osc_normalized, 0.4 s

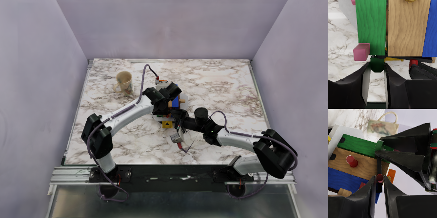R 272 0 154, 39 87 -30, 0 33 95, 13. L 280 55 148, 50 0 -86, 0 -100 -1, 21. Camera -162 46 951, 50 -1 -87, -1 -100 1

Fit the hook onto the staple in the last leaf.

[0.000, 0.000, 0.000, 0.000, 0.000, 0.000, 0.69, -0.047, 0.003, 0.003, 0.005, 0.038, -0.022, 0.11]
